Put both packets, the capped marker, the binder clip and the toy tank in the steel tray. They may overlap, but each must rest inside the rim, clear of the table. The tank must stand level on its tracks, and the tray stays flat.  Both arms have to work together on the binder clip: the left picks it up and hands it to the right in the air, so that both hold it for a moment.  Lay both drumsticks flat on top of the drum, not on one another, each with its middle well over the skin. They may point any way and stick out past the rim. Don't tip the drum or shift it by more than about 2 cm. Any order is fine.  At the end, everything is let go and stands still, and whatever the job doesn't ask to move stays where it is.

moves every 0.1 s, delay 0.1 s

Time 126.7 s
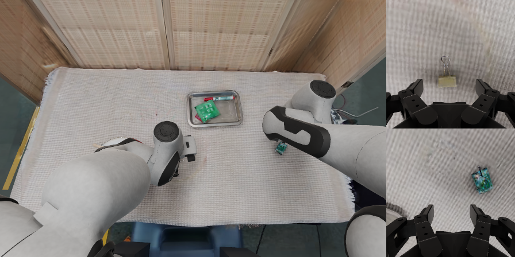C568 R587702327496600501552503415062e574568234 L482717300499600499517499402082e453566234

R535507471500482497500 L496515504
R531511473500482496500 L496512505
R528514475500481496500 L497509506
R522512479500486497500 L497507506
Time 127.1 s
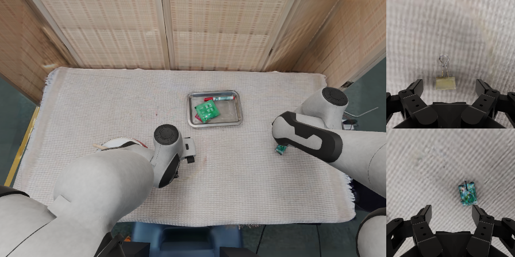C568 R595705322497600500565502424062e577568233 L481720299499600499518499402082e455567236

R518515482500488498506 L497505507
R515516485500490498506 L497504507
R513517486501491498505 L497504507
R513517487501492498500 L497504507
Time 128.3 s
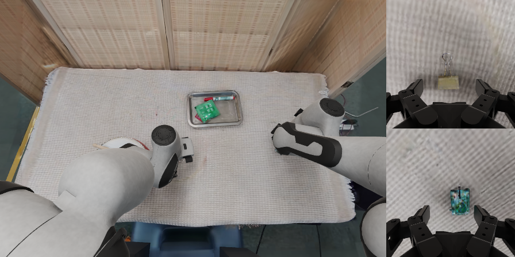C568 R597713319497600500575502434068e581572236 L480721300499600500519500402082e455568237

R513503490500497498500 L502499503
R513503490500497498500 L502499503
R513503490500497498500 L502499503
R513503490500497498500 L502500502
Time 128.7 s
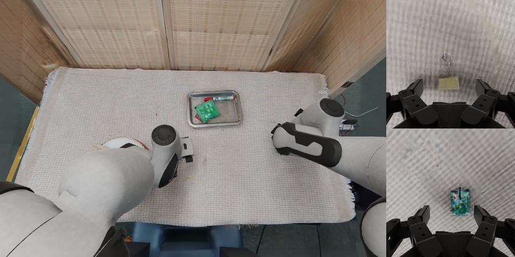C568 R597713319497600500575502434068e581572236 L480721301500600500519500402082e455568237

R513503490500497498500
R513503490500497498500
R511503490500498498500
R506503492
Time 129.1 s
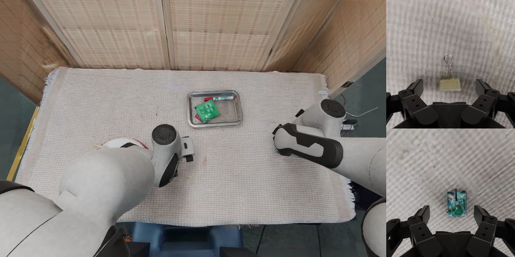C568 R600714318499600500576501435068e581572236 L481721301500600500519500402082e455568237

R501502495
R499500497
R498500498
R498499498
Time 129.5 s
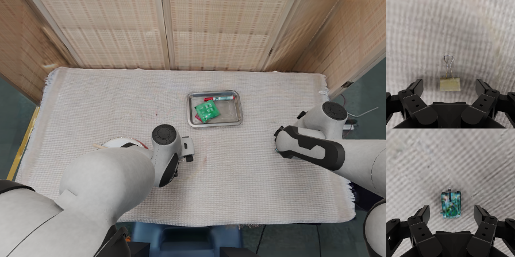C568 R600714317499600500576501435068e582572235 L481721301500600500519500402082e455568237

R498499498
R498499498
R498499498
R498499498
R498499498
R499499499
hold
R500498500
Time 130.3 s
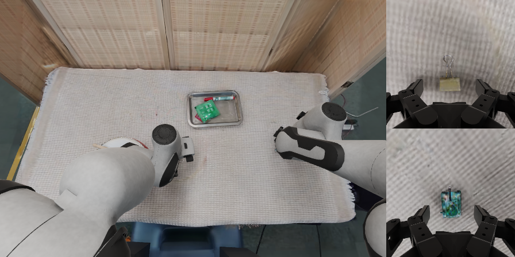C568 R600715317499600500577501436068e582572235 L481721301500600500519500402082e455568237

R500498500
R499501500500498500500 L499499500500500500460
R499504501500497500500 L498500500500500500460
R499508501500496500500 L499500500500500500460
R499512501500496500500 L499500500500500500460
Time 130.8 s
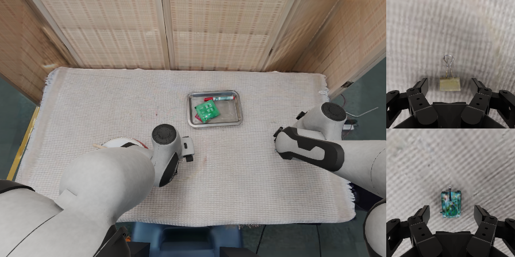C568 R600715317500600500578500437068e582572235 L480721301500600500519500402052e455568237

R499514502 L500500500500500500460
R499516502 L500501496499500501460
R500515502 L501502494499500501470
R501513502 L501502494499500501471
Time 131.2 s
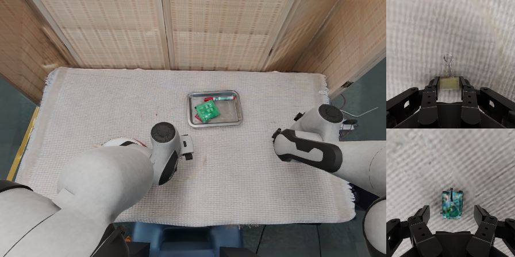C568 R599718316500600500580501439068e583573236 L480721302500600500520500402029e455568237

R502510503 L501502494500500501471
R502508504 L501502494
R502506504 L501497494
R501504504 L501493494
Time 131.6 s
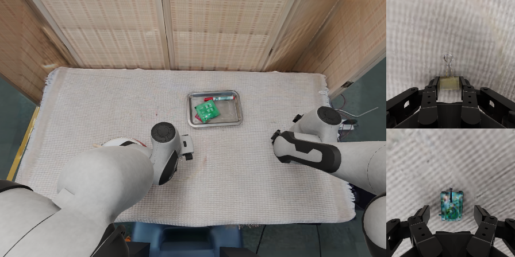C568 R599719316499600500580501440068e584574237 L480721302500600500520500402029e455568237

R501504505500500500460 L499479497500499500490
R501504505500500500460 L497465500501497499490
R501504504500500500460 L491455510503494496490
R501504504500500500460 L485449517504490494490
